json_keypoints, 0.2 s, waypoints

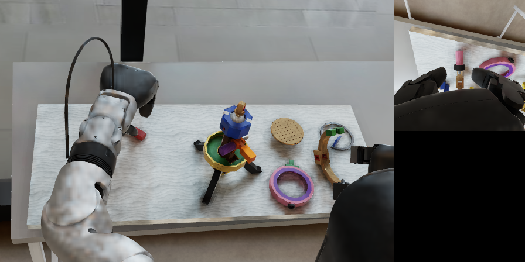R 283 -188 107, 42 11 -90, -27 96 -1, 37, tips -21 76 125, -20 121 117, -53 60 56. L 418 162 96, 9 -7 -99, 86 -49 11, 30, tips 3 64 128, 3 101 131, 42 40 58. Camera -135 202 780, 61 -16 -78, -8 -99 14
{"right": {"points": [232.6, -201.4, 214.8, 291.0, -215.1, 107.0, 275.5, -160.3, 106.7], "thumb": [-21.3, 76.4, 124.7], "index": [-20.2, 121.1, 116.8], "middle": [-53.4, 59.9, 56.5]}, "left": {"points": [407.2, 171.4, 215.4, 439.2, 150.3, 99.0, 396.2, 174.6, 93.4], "thumb": [2.5, 63.7, 127.7], "index": [2.5, 101.3, 131.5], "middle": [42.3, 40.4, 58.4]}}

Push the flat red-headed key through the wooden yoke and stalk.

{"right": {"points": [232.6, -201.5, 215.0, 290.7, -213.6, 107.3, 276.1, -162.1, 106.9], "thumb": [-21.4, 75.9, 124.8], "middle": [-53.3, 59.9, 56.4]}, "left": {"points": [414.6, 166.1, 213.3, 431.9, 150.1, 93.5, 393.4, 174.9, 93.3], "thumb": [2.6, 63.6, 127.7], "index": [2.7, 102.1, 131.7]}}
